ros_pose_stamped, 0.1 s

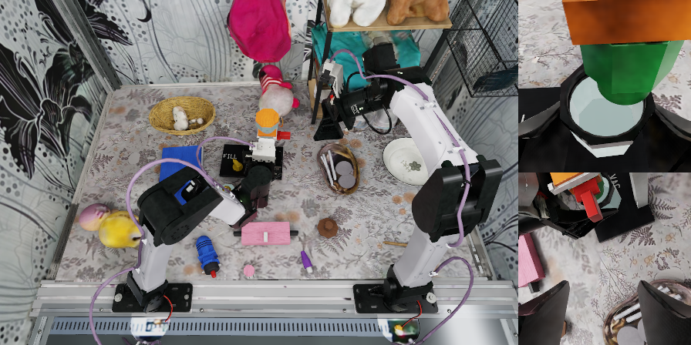R 379 -128 220, 17 79 -59, 89 -38 -26, 60. L 402 18 80, 99 -11 -5, -11 -99 -2, 56. Camera -117 6 852, 50 3 -86, 1 -100 -3
right_pose: {position: {x: 0.3790, y: -0.1276, z: 0.2199}, orientation: {x: -0.774, y: -0.443, z: -0.301, w: 0.337}}
right_gripper: {position: 0.0601}
left_pose: {position: {x: 0.4023, y: 0.0183, z: 0.0802}, orientation: {x: 0.724, y: -0.048, z: 0.687, w: 0.029}}
left_gripper: {position: 0.0564}

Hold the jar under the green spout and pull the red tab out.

right_pose: {position: {x: 0.3917, y: -0.0982, z: 0.2398}, orientation: {x: -0.647, y: -0.580, z: -0.361, w: 0.337}}
right_gripper: {position: 0.0603}
left_pose: {position: {x: 0.4007, y: 0.0096, z: 0.0824}, orientation: {x: 0.722, y: -0.059, z: 0.687, w: 0.056}}
left_gripper: {position: 0.0153}
